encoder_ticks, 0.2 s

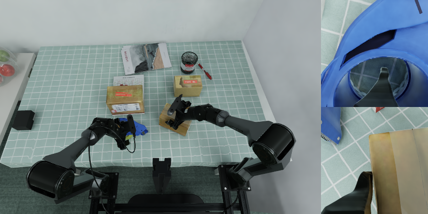R joints 39 88 -47 30 19 -43, 274 -36 85, 34 47 -81, 82 -57 1, 88. L joints -20 74 -33 -11 41 65, 195 191 37, 11 -22 -97, -97 -24 -5, 63. Camera -92 46 891, 46 -3 -89, -5 -100 1
2497,3047,1510,2387,2261,1558,88,1821,2895,1678,1920,2519,2782,63

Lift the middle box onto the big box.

2549,3052,1488,2020,2269,2099,87,1825,2884,1662,1924,2513,2764,63
